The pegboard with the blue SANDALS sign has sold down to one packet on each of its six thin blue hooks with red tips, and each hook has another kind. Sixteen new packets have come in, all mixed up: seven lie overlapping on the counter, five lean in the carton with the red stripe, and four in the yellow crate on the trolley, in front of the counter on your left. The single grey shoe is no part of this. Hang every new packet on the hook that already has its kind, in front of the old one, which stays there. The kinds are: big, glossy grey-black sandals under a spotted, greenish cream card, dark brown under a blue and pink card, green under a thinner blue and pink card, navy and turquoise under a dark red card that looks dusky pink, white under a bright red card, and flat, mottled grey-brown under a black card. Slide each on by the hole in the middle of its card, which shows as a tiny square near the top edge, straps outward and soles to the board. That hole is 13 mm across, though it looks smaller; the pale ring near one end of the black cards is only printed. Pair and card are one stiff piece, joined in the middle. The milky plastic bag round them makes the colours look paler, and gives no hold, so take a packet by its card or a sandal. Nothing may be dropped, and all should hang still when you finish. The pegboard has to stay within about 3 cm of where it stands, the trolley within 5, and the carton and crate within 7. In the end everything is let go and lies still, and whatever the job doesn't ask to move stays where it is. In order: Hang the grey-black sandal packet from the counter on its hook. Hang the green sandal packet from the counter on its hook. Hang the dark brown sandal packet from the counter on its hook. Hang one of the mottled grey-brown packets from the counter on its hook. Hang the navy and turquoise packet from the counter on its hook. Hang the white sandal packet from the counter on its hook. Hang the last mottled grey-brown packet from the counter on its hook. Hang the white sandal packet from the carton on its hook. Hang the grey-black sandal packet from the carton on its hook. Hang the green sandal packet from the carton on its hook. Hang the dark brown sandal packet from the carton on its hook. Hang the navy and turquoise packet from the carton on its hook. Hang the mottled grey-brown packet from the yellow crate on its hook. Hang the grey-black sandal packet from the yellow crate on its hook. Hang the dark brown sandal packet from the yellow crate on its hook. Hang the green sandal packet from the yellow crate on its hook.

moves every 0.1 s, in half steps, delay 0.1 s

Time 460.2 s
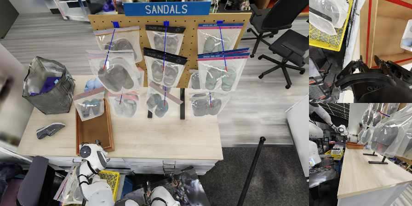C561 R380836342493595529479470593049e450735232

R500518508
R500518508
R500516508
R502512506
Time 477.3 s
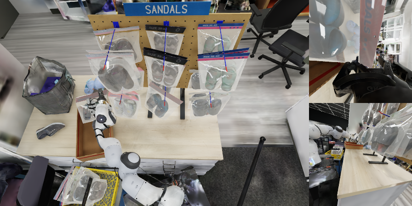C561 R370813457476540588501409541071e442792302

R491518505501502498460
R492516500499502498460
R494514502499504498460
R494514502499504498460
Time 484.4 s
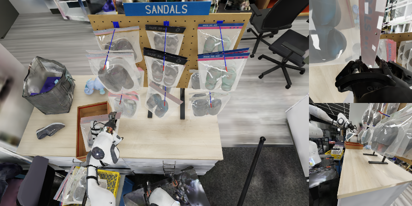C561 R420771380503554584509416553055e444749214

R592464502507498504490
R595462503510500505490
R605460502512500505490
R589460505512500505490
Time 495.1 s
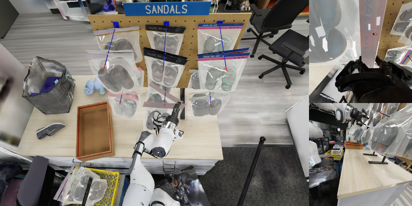C561 R522750385535530589510405528055e467726226

hold
hold
hold
hold
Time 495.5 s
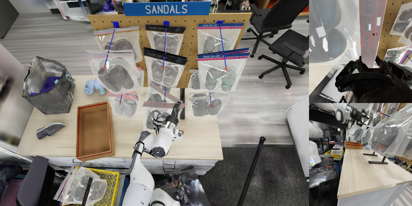C561 R522750385535529589510404527055e467726227

R501500502
R500502506
R500504515
R500506521
R502508533
R502508543
R503506553
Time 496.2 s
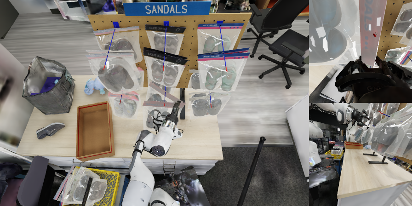C561 R522751388535529589510404527055e468725230

R505502559
R504500563
R505498565
R502496549
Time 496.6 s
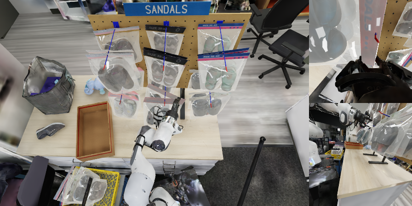C561 R523752395536529589510404528055e469723237

R503496545
R502496541
R499496540
R498496530
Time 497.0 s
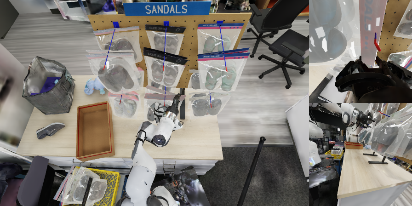C561 R523752401535529589510404528055e470722244

R497496526
R499496523
R499498523
R499498523
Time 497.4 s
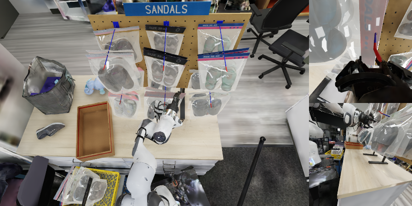C561 R524752405535529589510404528055e470722248

R498500521
R498500521
R498498515500498500523
R497498509500498500523
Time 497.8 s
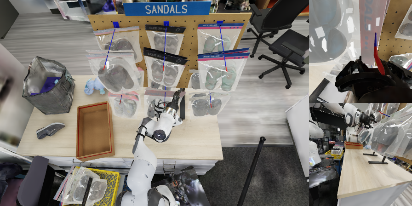C561 R524752408535529589510404527055e471722250

R497500505500498500523
R497502503500498500516
R498506501498498501508
R498508501
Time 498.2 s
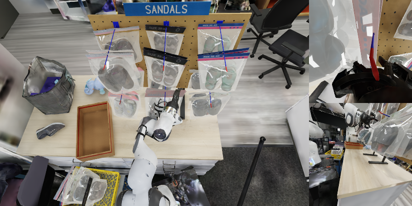C561 R524751409535529589511404526078e471722251

R496508501
R496506499
R498504499
R497502497
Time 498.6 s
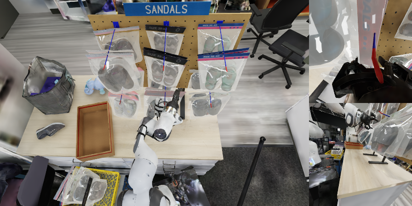C561 R524751409535529589511404527078e472721251

R497502497
R497502497
hold
R501502498
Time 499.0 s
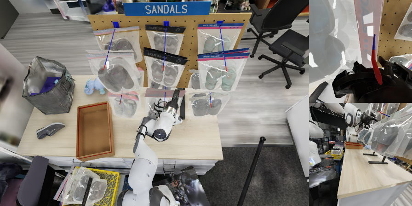C561 R523751409534529589511404527078e472721251

R503504497
R503504497
R501504498
hold
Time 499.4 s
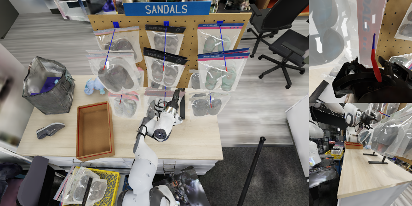C561 R524751409534529589511404527078e472721251

hold
hold
hold
hold
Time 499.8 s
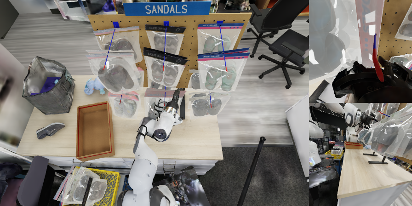C561 R524752409534530589511404527078e472721251

hold
hold
hold
hold
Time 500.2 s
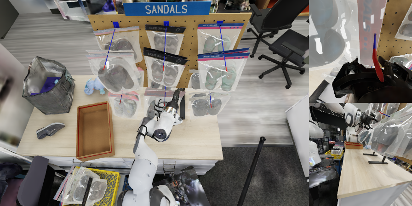C561 R524752409534530589511404527078e472721251

hold
hold
hold
hold
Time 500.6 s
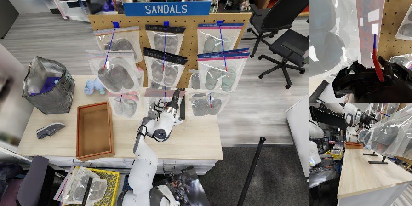C561 R524752409534530589511404527078e472721251

hold
hold
hold
hold
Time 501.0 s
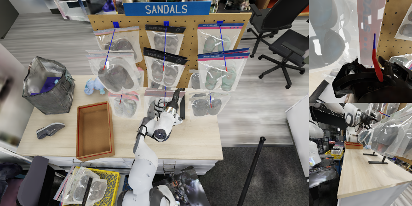C561 R523752409534529589511404527078e472721251

hold
hold
hold
hold
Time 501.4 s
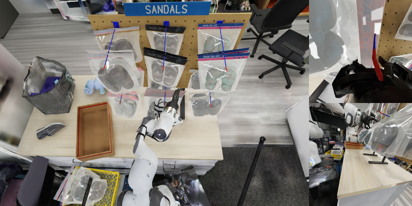C561 R523752409534530589511404528078e472721251

hold
hold
hold
hold
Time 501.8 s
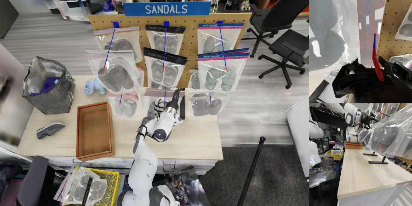C561 R523752409534530589511404528078e472721251

hold
hold
hold
hold
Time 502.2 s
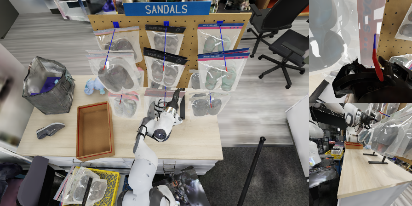C561 R523752409534530589511404528078e472721251

hold
hold
hold
hold
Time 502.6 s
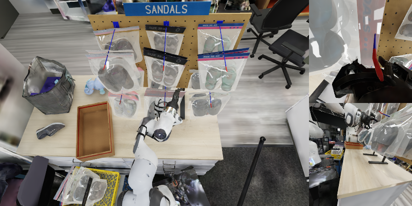C561 R524752408534530589511404528078e472721250

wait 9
R500500494
R500500485
R498500459
R494500437
R489500414
R484502398
R484506396
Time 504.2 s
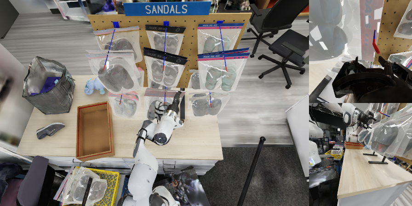C561 R524751401534529589510404527078e472722244

R477518396496496501500
R471530396492494502500
R470534409490494503500
R460550422485488505490
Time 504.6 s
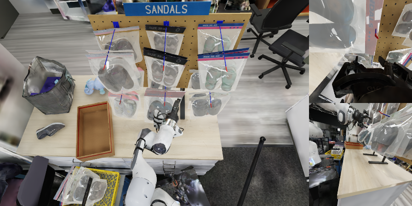C561 R522752388533531589510405529078e470724230

R449562436480484504490
R447566449480482504493
R440572461478480504500
R434576470476478505500
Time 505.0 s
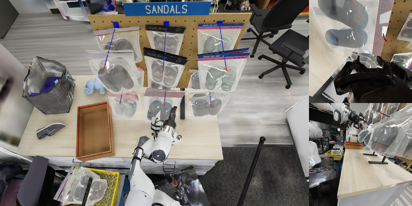C561 R515760380527539588509408538067e469727219

R428578476475474506500
R445560483483480505500
R441558484483478505500
R433560487483476505500
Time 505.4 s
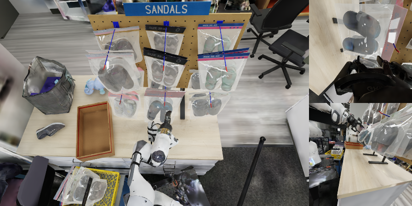C561 R507770377518549585507413549067e471728214

R423568486479472506500
R434554489483476507500
R432554489485476507500
R426556491483474507500
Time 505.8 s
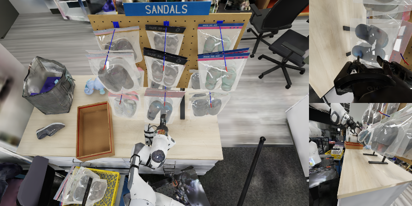C561 R498777374508557582503418557067e475728212

R416564490481470508500
R429552492485474507500
R426550491488472508500
R423552488486472508500
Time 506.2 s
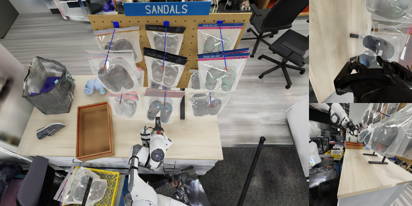C561 R488784373498563578497422563067e480727211

R412558485484468509500e552480520
R428548488488474508500
R425546487490472507500
R420546484488470508500
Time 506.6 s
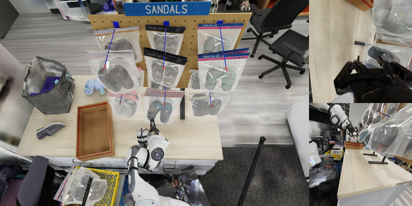C561 R477790370486567573491426567067e486725212

R411550481488466510500
R426542484490474509500
R424542483490472509500
R420546478490470509500
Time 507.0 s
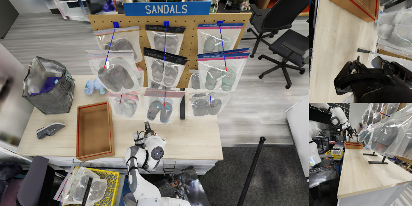C561 R467795367475570567485429568067e492723214

R410548473490466509500
R427540480492474507500
R428542476493474506500
R425544472494472508500
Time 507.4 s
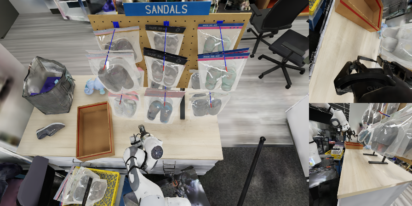C561 R456800363464571560478431568067e497722217

R414548465493466511500
R431542473494472508500
R433542470493472506500
R431544466494472508500e515488542
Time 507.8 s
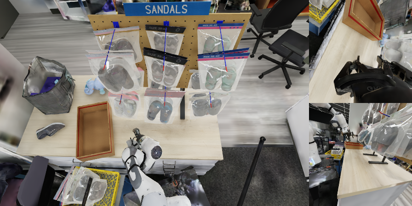C561 R445805357452571552470431566067e501720220

R421548459494468508500
R436540469496474507500
R436542467498474507500
R433544464498472507500
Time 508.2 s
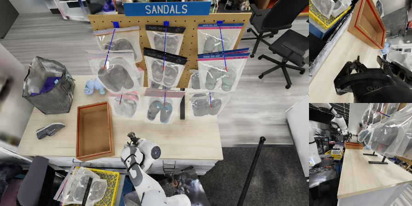C561 R437810351444570544464431563067e503719223

R426548455496468507500
R439542464495474506500
R441546463498474507500
R440548460498472507500
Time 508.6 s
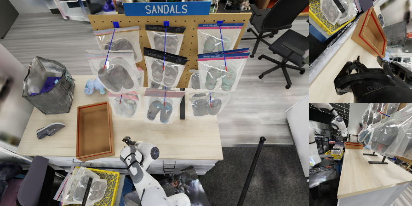C561 R428814345436568535458430558067e504718226

R433554451498470509500
R447548462497476505500
R446552460498476507500
R443556457498474507500
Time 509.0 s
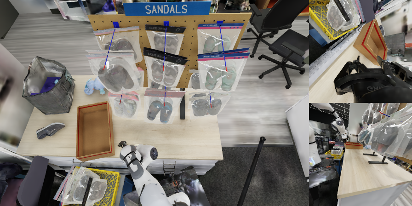C561 R420819338429565526454428552067e503718231

R437562450498470509500
R451556461499476504500
R451560461499478504500
R446562460500476506500
